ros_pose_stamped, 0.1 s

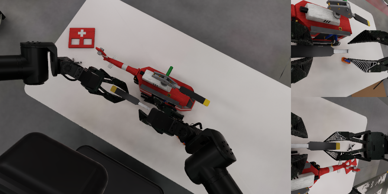R 368 -2 199, 16 75 -64, 97 1 25, 34. L 377 86 160, 17 -76 -62, -97 0 -26, 24. Camera 168 -121 1179, 23 13 -97, 49 -87 0
right_pose: {position: {x: 0.3681, y: -0.0023, z: 0.1989}, orientation: {x: -0.600, y: -0.679, z: -0.369, w: 0.205}}
right_gripper: {position: 0.0345}
left_pose: {position: {x: 0.3774, y: 0.0862, z: 0.1597}, orientation: {x: 0.599, y: -0.673, z: 0.379, w: 0.211}}
left_gripper: {position: 0.0236}

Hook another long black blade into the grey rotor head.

right_pose: {position: {x: 0.3682, y: -0.0025, z: 0.1988}, orientation: {x: -0.601, y: -0.679, z: -0.368, w: 0.205}}
right_gripper: {position: 0.0351}
left_pose: {position: {x: 0.3790, y: 0.0875, z: 0.1627}, orientation: {x: 0.603, y: -0.677, z: 0.369, w: 0.205}}
left_gripper: {position: 0.0000}
